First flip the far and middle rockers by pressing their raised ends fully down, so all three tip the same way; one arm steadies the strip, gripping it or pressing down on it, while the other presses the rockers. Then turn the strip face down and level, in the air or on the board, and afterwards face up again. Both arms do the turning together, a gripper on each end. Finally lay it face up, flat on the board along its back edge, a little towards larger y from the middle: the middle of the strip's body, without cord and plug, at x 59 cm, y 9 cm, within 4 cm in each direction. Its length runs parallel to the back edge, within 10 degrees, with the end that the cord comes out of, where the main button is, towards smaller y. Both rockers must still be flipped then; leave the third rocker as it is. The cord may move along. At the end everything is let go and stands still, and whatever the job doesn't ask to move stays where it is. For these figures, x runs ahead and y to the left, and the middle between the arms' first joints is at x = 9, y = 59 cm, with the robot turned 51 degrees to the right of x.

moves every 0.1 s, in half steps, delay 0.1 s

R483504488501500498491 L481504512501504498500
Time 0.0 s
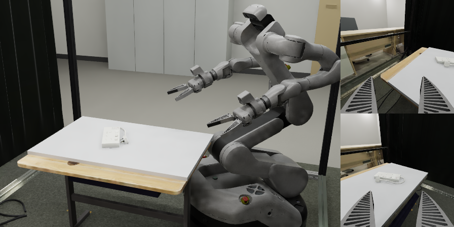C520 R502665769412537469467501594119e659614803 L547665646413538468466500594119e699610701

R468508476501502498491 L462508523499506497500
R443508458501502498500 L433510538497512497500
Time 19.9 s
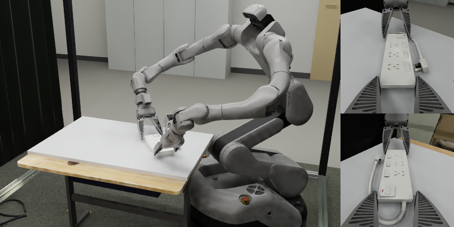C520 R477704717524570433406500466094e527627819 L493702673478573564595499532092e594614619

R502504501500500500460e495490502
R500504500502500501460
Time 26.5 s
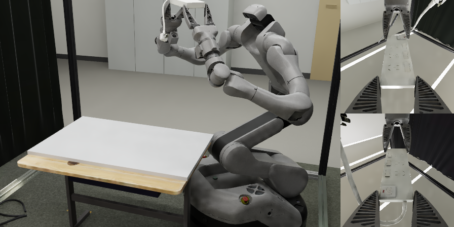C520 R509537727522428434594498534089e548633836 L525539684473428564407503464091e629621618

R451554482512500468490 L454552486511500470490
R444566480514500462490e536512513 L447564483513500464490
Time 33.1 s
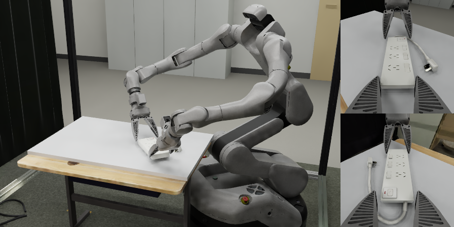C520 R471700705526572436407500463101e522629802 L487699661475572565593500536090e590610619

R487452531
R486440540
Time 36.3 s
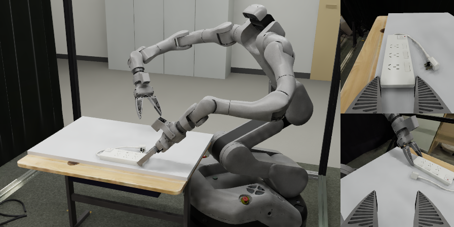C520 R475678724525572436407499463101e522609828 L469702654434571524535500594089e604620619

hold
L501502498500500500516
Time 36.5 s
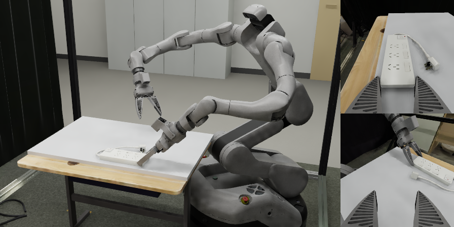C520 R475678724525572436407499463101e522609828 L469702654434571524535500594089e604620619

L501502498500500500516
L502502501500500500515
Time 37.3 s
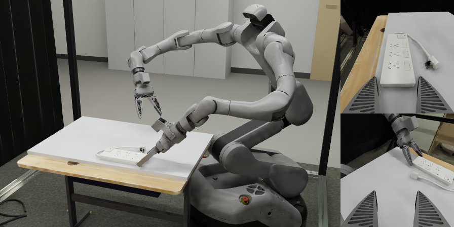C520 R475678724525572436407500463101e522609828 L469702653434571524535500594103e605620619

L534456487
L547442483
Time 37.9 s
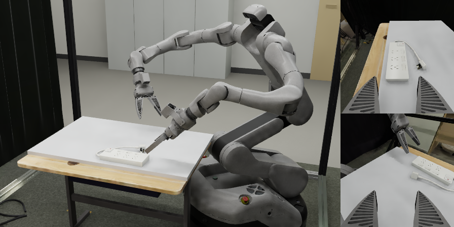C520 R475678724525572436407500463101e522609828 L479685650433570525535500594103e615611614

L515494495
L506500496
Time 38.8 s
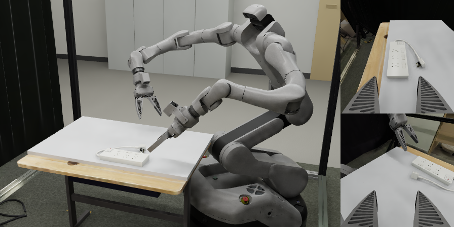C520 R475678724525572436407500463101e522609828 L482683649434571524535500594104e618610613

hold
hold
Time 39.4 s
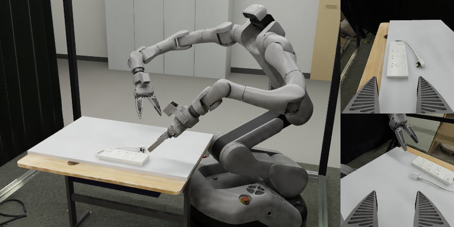C520 R475678724525572436407500463101e522609828 L482683649434571524535500594104e618610613

hold
hold
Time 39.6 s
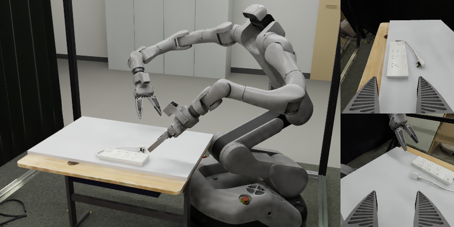C520 R475678724525572436407500463101e522609828 L482683649434571524535500594104e618610613

done
